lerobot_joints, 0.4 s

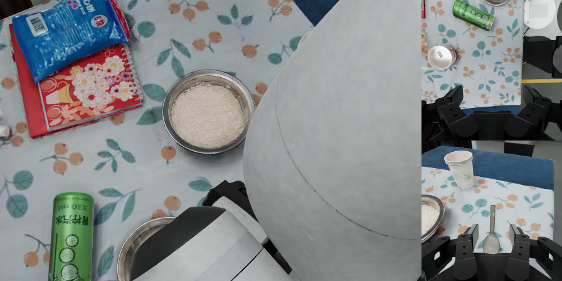R joints -11 16 53 -156 -67 110 125, 294 -173 71, 30 -75 -59, -93 -37 1, 44. L joints 0 -40 1 -155 1 113 46, 323 254 298, -4 1 -100, -100 2 4, 85. Camera 152 3 782, 34 -18 -92, -45 -89 1
{"right_j1.pos": -10.7, "right_j2.pos": 15.5, "right_j3.pos": 53.4, "right_j4.pos": -156.2, "right_j5.pos": -67.0, "right_j6.pos": 109.6, "right_j7.pos": 124.5, "right_grip.pos": 52, "left_j1.pos": -0.3, "left_j2.pos": -39.7, "left_j3.pos": 0.8, "left_j4.pos": -154.5, "left_j5.pos": 0.9, "left_j6.pos": 112.6, "left_j7.pos": 45.7, "left_grip.pos": 100}

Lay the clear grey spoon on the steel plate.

{"right_j1.pos": -8.8, "right_j2.pos": 20.3, "right_j3.pos": 50.6, "right_j4.pos": -154.9, "right_j5.pos": -70.6, "right_j6.pos": 107.3, "right_j7.pos": 128.0, "right_grip.pos": 52, "left_j1.pos": -0.3, "left_j2.pos": -39.7, "left_j3.pos": 0.8, "left_j4.pos": -154.5, "left_j5.pos": 0.9, "left_j6.pos": 112.6, "left_j7.pos": 45.7, "left_grip.pos": 100}
